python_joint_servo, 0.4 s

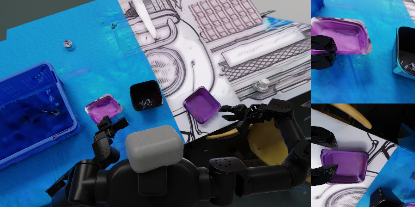R joints -37 -82 62 -77 23 -54 22, 357 -395 119, 22 52 -82, 64 56 53, 39. L joints 15 37 -33 -136 -61 74 -46, 349 268 85, 58 10 -81, -71 -43 -56, 2. Camera 41 -13 1323, 31 0 -95, -2 -100 -1
right.servo_j([-0.639, -1.439, 1.084, -1.347, 0.396, -0.943, 0.382])
right.gripper.move(0.039)
left.servo_j([0.262, 0.647, -0.585, -2.370, -1.072, 1.297, -0.801])
left.gripper.move(0.002)

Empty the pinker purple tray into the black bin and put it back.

right.gripper.move(0.040)
left.servo_j([0.340, 0.539, -0.442, -2.236, -0.909, 1.135, -0.621])
left.gripper.move(0.000)
